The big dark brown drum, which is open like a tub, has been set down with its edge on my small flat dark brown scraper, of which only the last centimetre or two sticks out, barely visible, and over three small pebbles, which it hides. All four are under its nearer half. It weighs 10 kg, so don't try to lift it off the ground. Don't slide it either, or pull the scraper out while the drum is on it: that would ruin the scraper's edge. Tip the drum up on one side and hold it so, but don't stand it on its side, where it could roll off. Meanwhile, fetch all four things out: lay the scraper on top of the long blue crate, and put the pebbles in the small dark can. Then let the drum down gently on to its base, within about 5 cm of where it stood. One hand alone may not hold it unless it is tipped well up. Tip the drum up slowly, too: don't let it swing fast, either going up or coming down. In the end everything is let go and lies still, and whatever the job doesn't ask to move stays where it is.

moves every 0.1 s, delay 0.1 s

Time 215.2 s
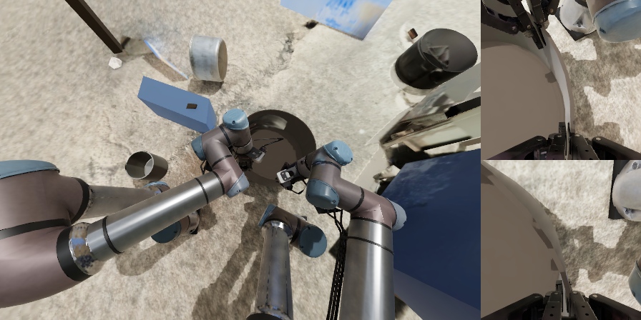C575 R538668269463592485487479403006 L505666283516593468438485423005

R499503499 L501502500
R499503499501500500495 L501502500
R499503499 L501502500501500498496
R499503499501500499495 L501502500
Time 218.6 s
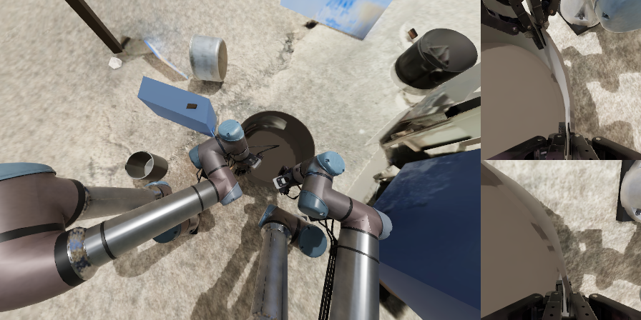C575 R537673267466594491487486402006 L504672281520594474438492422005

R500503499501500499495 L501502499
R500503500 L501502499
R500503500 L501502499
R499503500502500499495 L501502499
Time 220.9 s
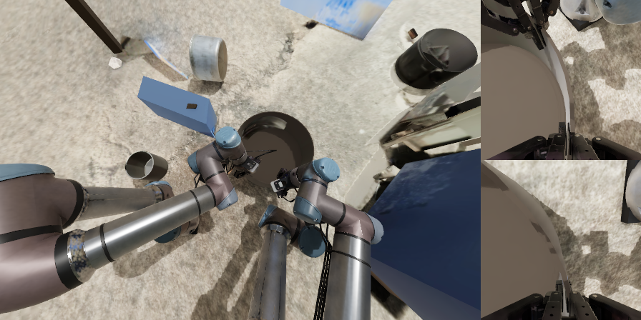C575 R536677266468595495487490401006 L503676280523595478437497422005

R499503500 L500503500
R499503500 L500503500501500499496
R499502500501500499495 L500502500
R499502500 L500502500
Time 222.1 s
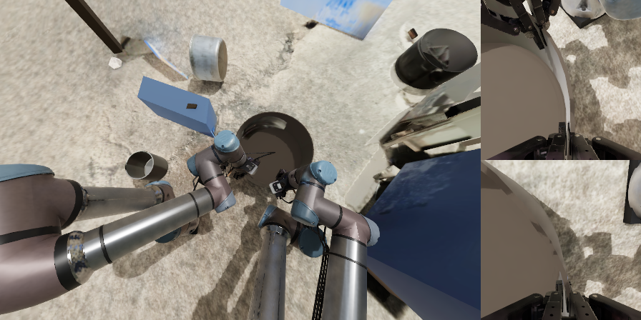C575 R535679265470595496487492401006 L503678279524595480438499422005

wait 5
L500501500
L499501500
L499502500
L499502499
L498502499
L498503499499500501496
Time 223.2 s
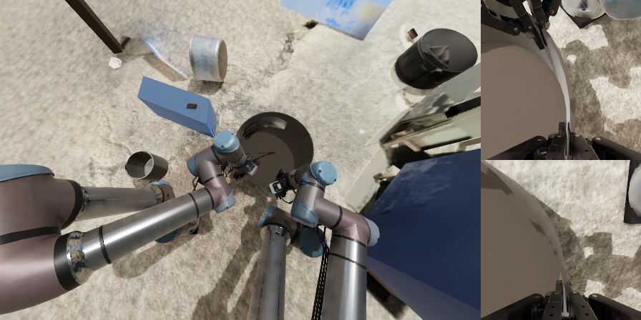C575 R535679265470595497487492401006 L503678279524595481438500422005

L498503499
L498503499
L498503499
L498503499
L498503499
L498503499
L498503499
L498503499
R500500500500500500525 L498503499500500501526
R500500500500500500525 L498503499500500501526
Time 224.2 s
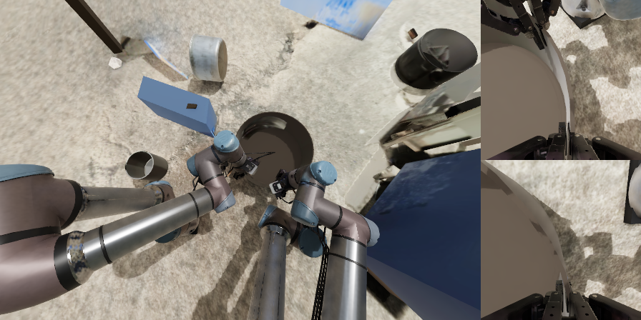C575 R535679265470595497487492401006 L503678279524595480438500422005

R500500500500500500525 L498503499500500501526
R500500500500500500525 L498503499500500501526
R500500500500500500517 L498502500500500501513
L499502500
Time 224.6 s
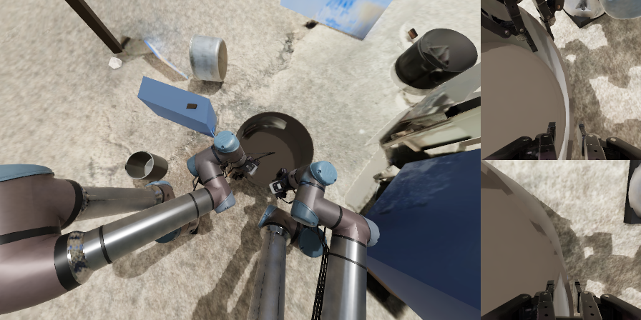C575 R535679265470595497487492401030 L503678279524595481438499422030

hold
hold
hold
hold
hold
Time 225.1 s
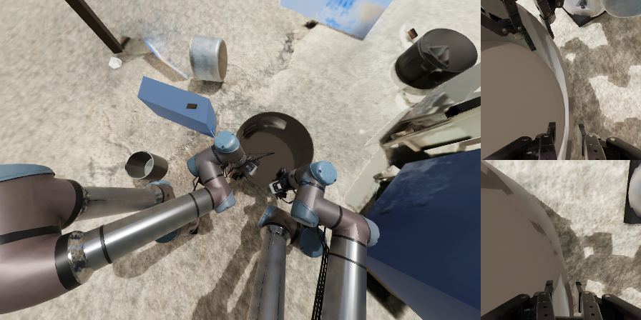C575 R535679265470595497487492401030 L502679279523595480438499422030

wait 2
R507478501 L495476505
R514455501 L490453510
R517432502 L489429512
R517416502 L488414512
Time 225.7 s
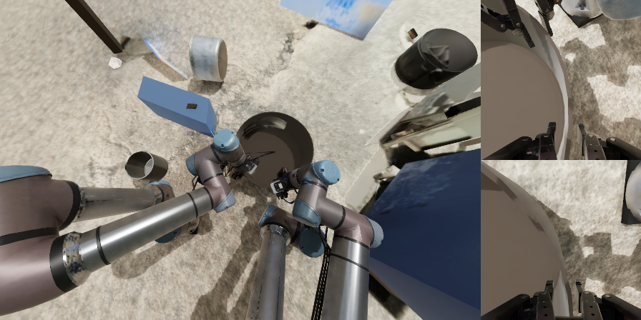C575 R537675265470595496487492401030 L501675280522595480438498422030

R512431501 L491429508
R508451500 L494449505
R504471500 L496470503
R502485500 L498484501
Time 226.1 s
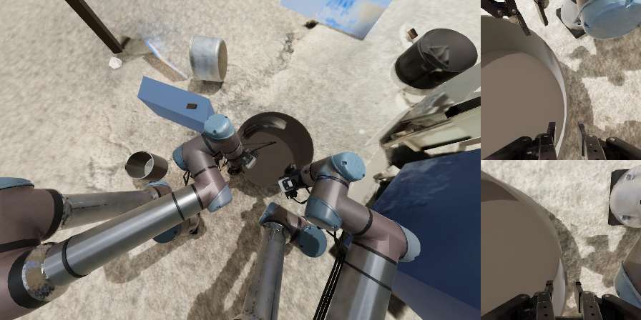C575 R540658266470595496487492401030 L499658282523595480438499422030

R501493500 L499492501
R500496500 L499495500
L500497500
hold
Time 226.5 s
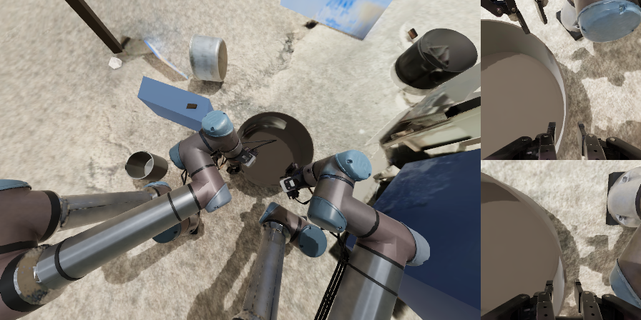C575 R540655266470595497487492401030 L499655282523595480438499422030

hold
hold
hold
hold
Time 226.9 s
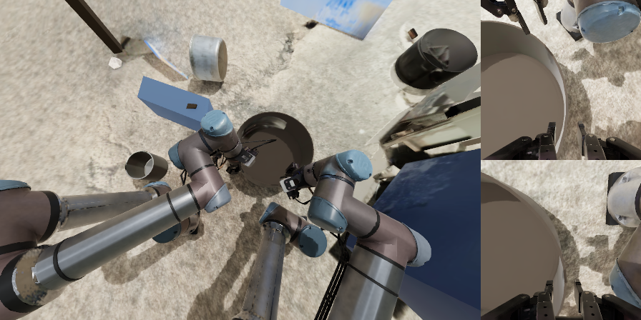C575 R540655266470595497487492401030 L499655282523595480438499422030

hold
hold
hold
hold
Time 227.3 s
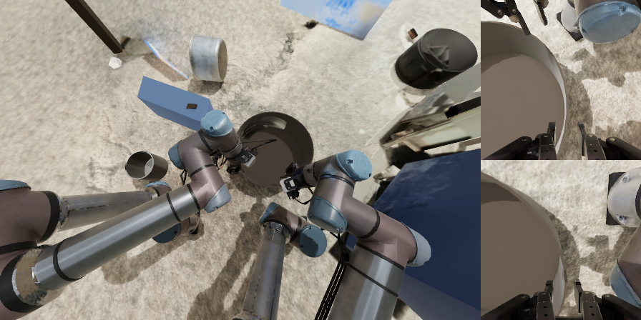C575 R540655266470595497487492401030 L499655282523595481438499422030

hold
hold
hold
hold
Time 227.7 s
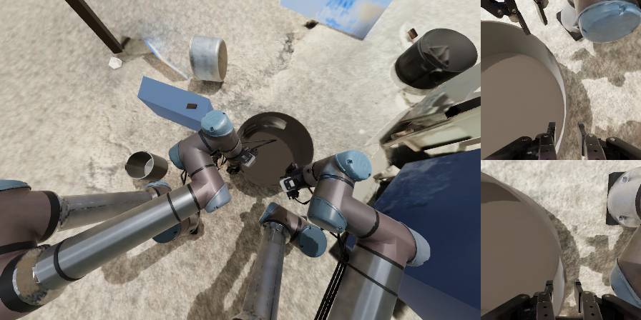C575 R540656266470595497487492401030 L499655282523595480438499422030

hold
hold
